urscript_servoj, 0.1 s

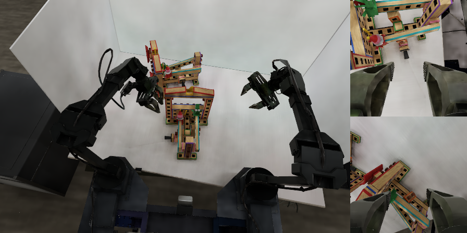R joints -6 -15 25 22 72 39, 315 -239 283, 17 32 -93, -75 -57 -33, 55. L joints -12 -5 21 -29 83 -89, 266 124 266, -23 -44 -87, -97 17 17, 41. Camera -197 31 996, 50 3 -87, 7 -100 1
servoj([-0.1122, -0.2620, 0.4312, 0.3777, 1.2579, 0.6798]) # right
rq_move(50) # right
servoj([-0.2171, -0.0820, 0.3658, -0.5144, 1.4487, -1.5549]) # left
rq_move(101) # left

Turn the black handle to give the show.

servoj([-0.1364, -0.2903, 0.4626, 0.3339, 1.2433, 0.6095]) # right
rq_move(46) # right
servoj([-0.1738, -0.1282, 0.4644, -0.5903, 1.3924, -1.4929]) # left
rq_move(104) # left
